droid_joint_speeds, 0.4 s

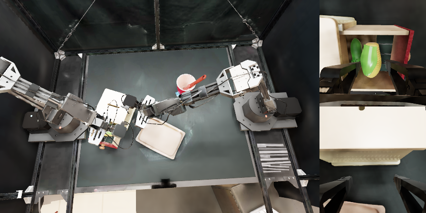R joints 5 33 -6 -29 37 46, 8 118 49, 22 50 -84, 93 -37 2, 67. L joints -23 -15 49 3 61 -5, -77 270 80, 2 3 -100, -96 29 -1, 46. Camera -305 9 926, 37 0 -93, -5 -100 -2

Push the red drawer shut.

[0.00, -0.01, 0.01, 0.00, 0.00, 0.00, 0.00, -0.13, -0.19, -0.36, 0.02, 0.58, -0.11, 0.33]
